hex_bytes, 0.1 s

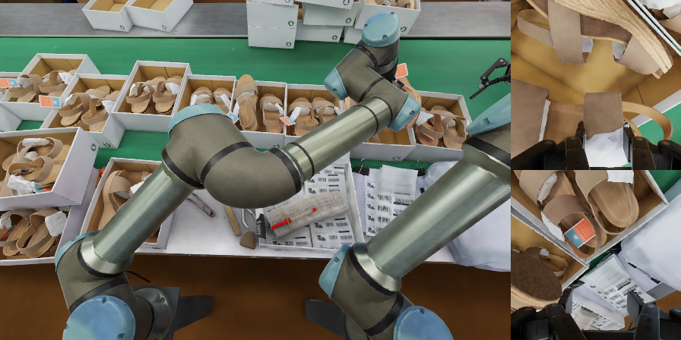R 641 502 472, -48 84 -25, 57 8 -82, 62. L 424 570 614, 48 82 31, -57 2 82, 40. Camera 770, -1 88 47, 100 1 0

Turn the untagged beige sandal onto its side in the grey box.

8008008008008008004B180C80A802800800800FEE
